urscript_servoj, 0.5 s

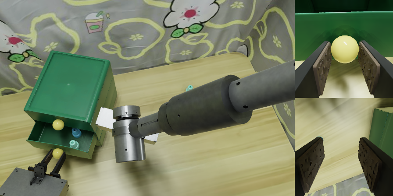R joints 41 117 -43 -70 -34 -34 112, 408 55 157, 23 -1 -97, 46 88 10, 39. L joints 115 103 -66 -111 6 15 -7, 395 279 119, 81 -40 -42, -44 -90 1, 31. Camera 132 64 897, 45 -10 -89, -22 -98 0
servoj([0.7189, 2.0420, -0.7589, -1.2219, -0.5894, -0.6011, 1.9589]) # right
rq_move(127) # right
servoj([2.0091, 1.7932, -1.1452, -1.9406, 0.0991, 0.2660, -0.1211]) # left
rq_move(154) # left

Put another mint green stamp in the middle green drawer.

servoj([0.6134, 2.0841, -0.9814, -1.3359, -0.6413, -0.4731, 2.0239]) # right
rq_move(124) # right
servoj([1.8129, 1.8485, -1.1816, -1.8546, 0.1073, 0.3781, -0.1455]) # left
rq_move(189) # left
